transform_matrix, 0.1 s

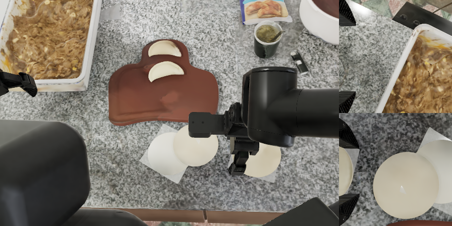R 296 -228 6, 0 14 -99, 100 0 0, 78. L 385 318 143, 16 8 -98, 42 -91 -1, 105. Camera 21 -178 862, 41 12 -90, 4 -99 -12
right matrix: 0.006 1.000 -0.004 0.296 0.991 -0.005 0.136 -0.228 0.136 -0.005 -0.991 0.006; gripper: 0.078
left matrix: 0.894 0.420 0.159 0.385 0.412 -0.908 0.080 0.318 0.178 -0.006 -0.984 0.143; gripper: 0.105

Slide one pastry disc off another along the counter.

right matrix: 0.002 1.000 -0.004 0.297 0.990 -0.001 0.140 -0.235 0.140 -0.004 -0.990 0.006
